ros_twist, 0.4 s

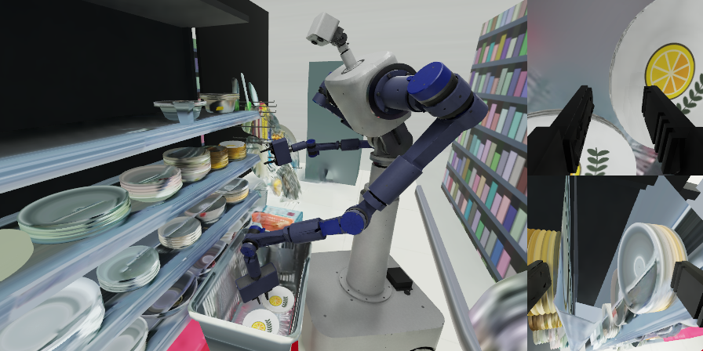R 337 -430 -31, 96 1 -28, -28 -13 -95, 69. L 410 217 -413, -19 -21 -96, -93 -29 24, 28. Camera 484 982 377, -9 -93 -34, -99 10 0

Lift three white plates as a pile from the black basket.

right_twist: {linear: {x: -0.022, y: 0.005, z: 0.045}, angular: {x: -0.13, y: -0.12, z: 0.09}}
right_gripper: {position: 0.069}
left_twist: {linear: {x: -0.008, y: -0.011, z: -0.048}, angular: {x: 0.02, y: -0.02, z: 0.00}}
left_gripper: {position: 0.026}
